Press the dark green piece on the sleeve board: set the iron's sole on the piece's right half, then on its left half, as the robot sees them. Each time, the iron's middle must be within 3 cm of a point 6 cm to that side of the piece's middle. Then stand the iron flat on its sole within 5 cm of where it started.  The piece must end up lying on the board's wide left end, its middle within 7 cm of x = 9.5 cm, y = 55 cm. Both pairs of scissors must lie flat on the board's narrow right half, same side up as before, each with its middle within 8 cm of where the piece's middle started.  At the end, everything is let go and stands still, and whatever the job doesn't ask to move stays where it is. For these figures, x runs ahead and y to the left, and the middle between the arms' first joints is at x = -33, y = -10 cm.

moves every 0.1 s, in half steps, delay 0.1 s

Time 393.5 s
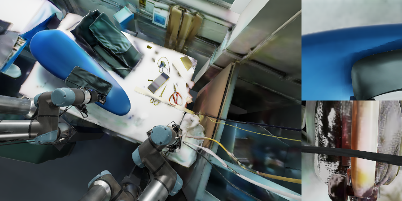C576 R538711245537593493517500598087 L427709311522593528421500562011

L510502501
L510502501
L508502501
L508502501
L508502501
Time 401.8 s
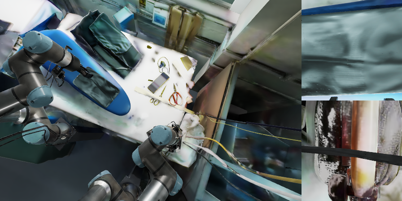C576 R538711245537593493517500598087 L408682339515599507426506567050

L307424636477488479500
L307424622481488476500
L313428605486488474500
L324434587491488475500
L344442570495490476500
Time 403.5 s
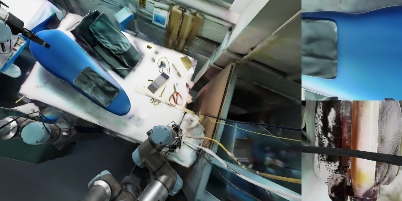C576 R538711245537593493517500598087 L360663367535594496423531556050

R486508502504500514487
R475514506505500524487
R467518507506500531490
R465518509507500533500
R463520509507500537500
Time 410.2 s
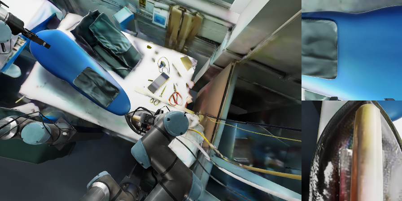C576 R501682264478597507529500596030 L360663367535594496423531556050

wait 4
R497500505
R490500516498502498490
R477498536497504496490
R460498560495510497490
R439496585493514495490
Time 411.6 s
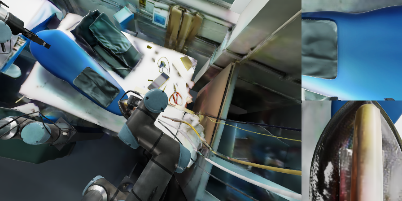C576 R487681283482598505539502592030 L360663367535594496423531556050

R302506644497528492490
R288508634499528492490
R280510621499528494490
R280512605501526496490
R290512588502524498490
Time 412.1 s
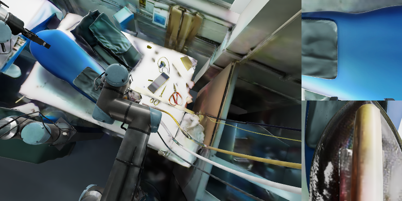C576 R458682304487599506551502586030 L360663367535594496423531556050

R310512571502520498490
R340510552502516500490
R380508537502512500490
R422506523500508500490
R455504512
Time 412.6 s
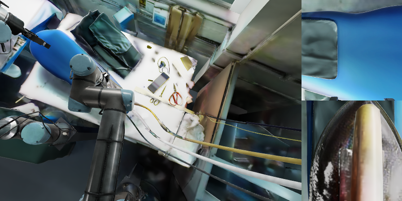C576 R431684314489599508560500580030 L360663367535594496423531556050

R477502507
R488500504
R494500501
hold
hold
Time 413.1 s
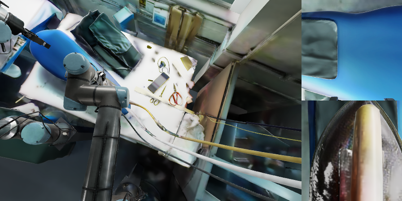C576 R427684315489599508561500579030 L360663367535594496423531556050

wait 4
R502508500497500496490
R502514500495500493490
R502516500495500491490
R502520500492500489490
R500520500492500489490
R500520500493500491490
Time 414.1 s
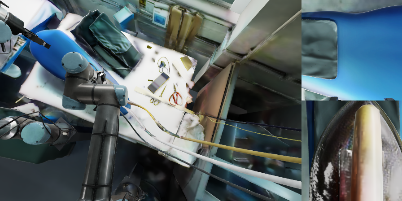C576 R427686315492600506561500579030 L360663367535594496423531556050

R500520500493500491490
R500518500495500493490
R502518500495500493490
R502516500495500493490
R500512500495500495490
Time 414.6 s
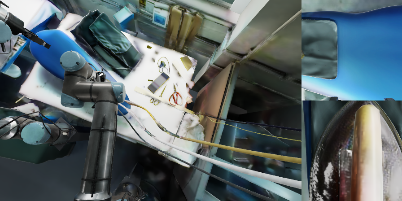C576 R427689315497600502561500579030 L360663367535594496423531556050

R500512500
R500510500
R500510500
R500510500
R500510500
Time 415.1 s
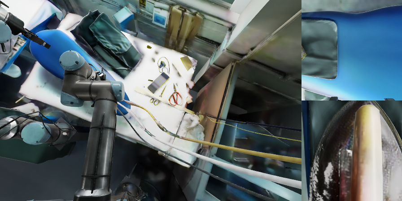C576 R427690315499600501561500579030 L360663367535594496423531556050

R500510500
R500512498
R500512498
R500512498
R500512498
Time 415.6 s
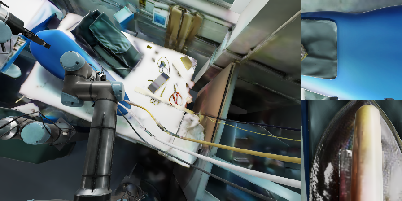C576 R427691315499600501561500579030 L360663367535594496423531556050

R500512498
R500512498
R502514498
R502512498
R502512498
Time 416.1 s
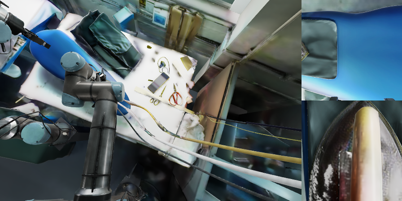C576 R427692315499600501561500579030 L360663367535594496423531556050

R501510496
R501510496
R501510496
R501510496
R501510496
R501510496
R501510496
R501510496
R501510496
R501510496
R501510496
R499498496500500502490
R500486498503500506490
R498474498505500507490
R496470501505500507490
R487470508505498507490
R480474515505498505490
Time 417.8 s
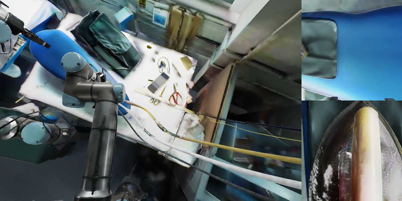C576 R427691315496600503561500579030 L360663367535594496423531556050

R473478522
R467480525
R463486527
R462488530
R465490525
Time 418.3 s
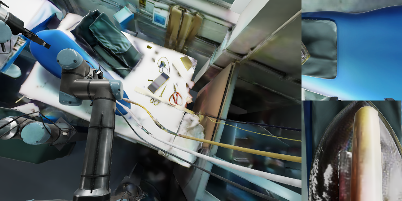C576 R423687318494600504561500579030 L360663367535594496423531556050

R465492525
R465494527
R463496527
R462496530
R460498530
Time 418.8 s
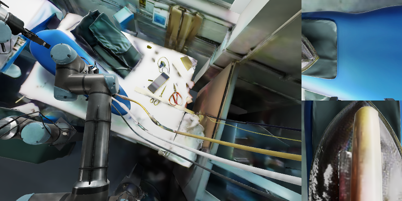C576 R418686322494600504561500580030 L360663367535594496423531556050

R460498530
R460498530
R467498525
R467502525
R469504522
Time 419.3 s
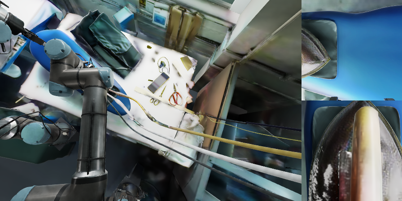C576 R412686327494600504561500580030 L360663367535594496423531556050

R471508522
R473508522
R474508520
R476508519
R478508517
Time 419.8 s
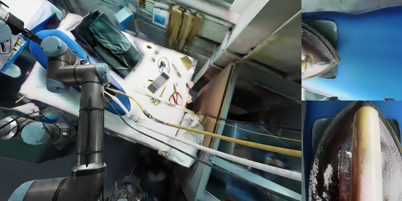C576 R408687330494600504561500579030 L360663367535594496423531556050

R480508515
R482506513
R484506512
R485504510
R489506508
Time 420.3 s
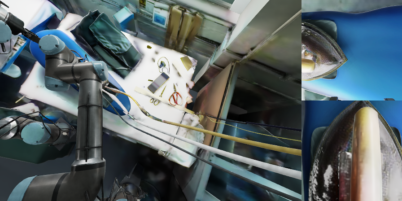C576 R405688332494600504561500579030 L360663367535594496423531556050

R493508505
R494510503
R496512503
R498512502
R498512500
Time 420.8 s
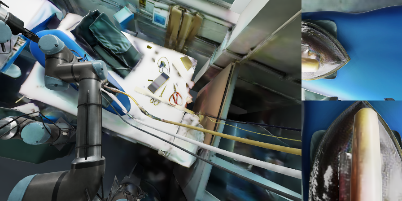C576 R404689333494600504561500579030 L360663367535594496423531556050

R498512500
R498510500
R498510500
R500510500
R500510500
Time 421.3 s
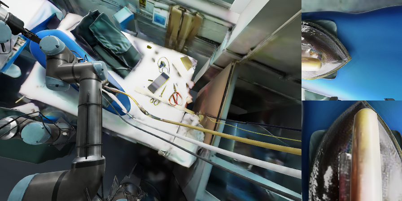C576 R403690333494600504561500579030 L360663367535594496423531556050

R500510500
R500512500
R500512500
R500512500
R500510500
